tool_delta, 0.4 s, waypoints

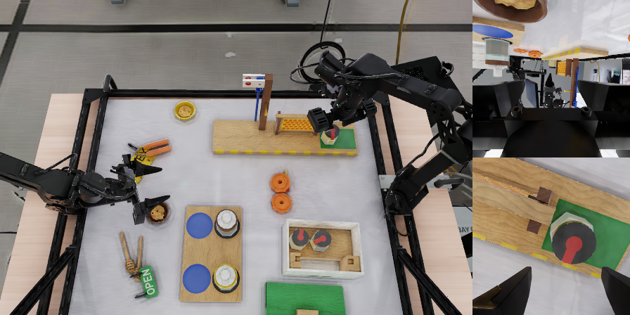R 287 879 510, 0 100 0, 94 0 33, 52. L -191 897 344, 90 31 31, -34 6 94, 80. Camera 1000, 1 90 43, 100 -1 0

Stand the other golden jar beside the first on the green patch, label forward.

R488489474500500501500
